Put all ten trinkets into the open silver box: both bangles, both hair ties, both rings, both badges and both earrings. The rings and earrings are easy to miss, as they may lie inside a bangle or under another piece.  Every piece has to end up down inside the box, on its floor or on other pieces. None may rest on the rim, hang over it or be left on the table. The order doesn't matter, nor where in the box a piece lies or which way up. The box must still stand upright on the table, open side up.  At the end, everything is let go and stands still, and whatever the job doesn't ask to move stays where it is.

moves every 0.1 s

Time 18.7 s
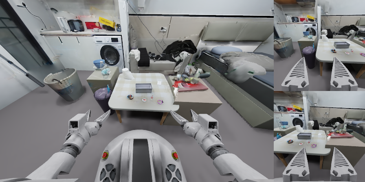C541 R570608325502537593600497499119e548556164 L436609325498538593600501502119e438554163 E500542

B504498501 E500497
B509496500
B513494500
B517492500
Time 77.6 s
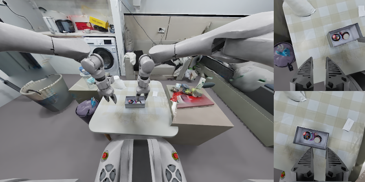C541 R513626362497599512598500522058e584519315 L452623355504599512595500469059e405492296 E500541

R512491489502496500500
R509494492501497500500
R508498493
R508499494500498499500e503484496
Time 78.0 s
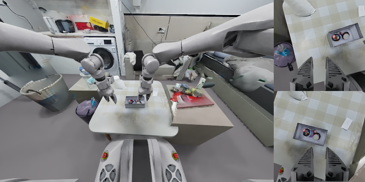C541 R516625358497599512597500525058e589514313 L452623355504599512595500469059e405492296 E500541

R507499495e501481496
R502495497501498500500
R502497496
R504499496501498500500
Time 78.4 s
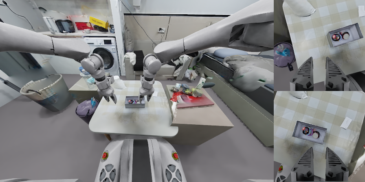C541 R518624356497599512596500526058e589509312 L452623355504599512595500469059e405492296 E500541

R505499496
R504499496e501489497
R503499499e499490498
R499497500
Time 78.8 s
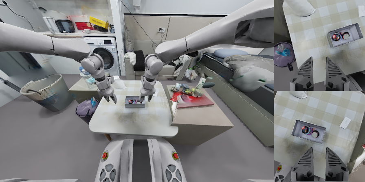C541 R519624355497599513596500527058e590507311 L452623355504599512595500469059e405492296 E500541

hold
hold
hold
hold
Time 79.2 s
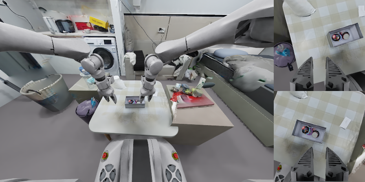C541 R519624355497599513596500527058e590506311 L452623355504599512595500469059e405492296 E500541

hold
hold
hold
hold
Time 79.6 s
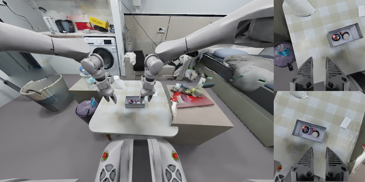C541 R519624355497599513596500528058e590506311 L452623355504599512595500469059e405492296 E500541

hold
hold
hold
hold
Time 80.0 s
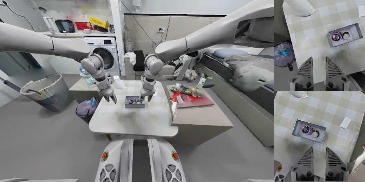C541 R519624355497599513596500528058e590506311 L452623355504599512595500469059e405492296 E500541

done
